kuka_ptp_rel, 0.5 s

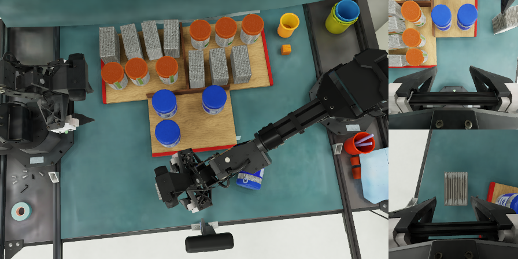R joints 23 26 -3 -8 37 13, -205 59 100, -12 50 -86, 97 25 1, 66. L joints 1 -43 38 0 72 0, 0 247 246, -1 -40 -92, -100 0 1, 66. Camera -236 12 930, 21 -1 -98, -10 -99 -1

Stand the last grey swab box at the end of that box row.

R: PTP_REL {A1 0.09, A2 0.88, A3 -0.38, A4 -0.11, A5 -0.49, A6 0.13}
R: GRIP(62.7)
L: GRIP(66.8)
